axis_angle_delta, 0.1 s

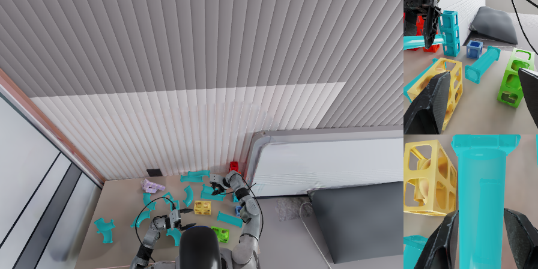R 359 -84 106, -1 66 -76, 98 -15 -15, 39. L 219 35 144, 14 -98 -13, -99 -15 3, 59. Camera -47 -11 1051, 66 -4 -75, -10 -99 -3

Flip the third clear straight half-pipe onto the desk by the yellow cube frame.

right position: -1.0 0.5 1.8; rotation: 0.98 0.01 0.19 7.1; gripper: 0.0
left position: 0.3 0.7 0.8; rotation: -0.89 -0.03 0.45 3.2; gripper: 6.0
